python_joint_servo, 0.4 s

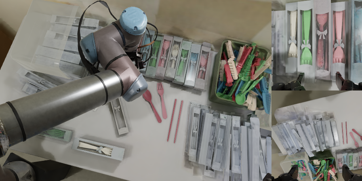R joints 44 -126 111 -93 -71 -40, 371 -373 401, 44 1 -90, 4 100 3, 87. L joints 59 -62 93 -115 -83 137, 603 141 66, -4 17 -98, 22 -96 -17, 65. Camera 310 -59 856, 24 11 -96, 42 -91 0
right.servo_j([0.767, -2.194, 1.944, -1.630, -1.238, -0.699])
right.gripper.move(0.087)
left.servo_j([1.035, -1.084, 1.630, -2.005, -1.441, 2.386])
left.gripper.move(0.065)

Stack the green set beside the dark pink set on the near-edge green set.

left.servo_j([1.088, -1.177, 1.793, -2.163, -1.535, 2.447])
left.gripper.move(0.055)
